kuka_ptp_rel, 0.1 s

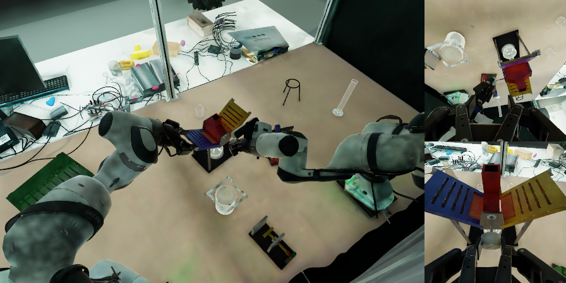R joints -38 -44 100 -138 13 171 51, 369 -42 209, 71 12 -69, 19 -98 2, 36. L joints -58 -28 20 -146 -38 144 -93, 370 164 373, 7 -70 -71, 99 -4 14, 63. Camera -189 381 1154, 52 -29 -80, -49 -87 0

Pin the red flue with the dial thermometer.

R: PTP_REL {A1 -0.35, A2 -0.01, A3 0.16, A4 0.18, A5 -0.01, A6 0.05, A7 -0.05}
R: GRIP(0.5)
L: GRIP(62.2)
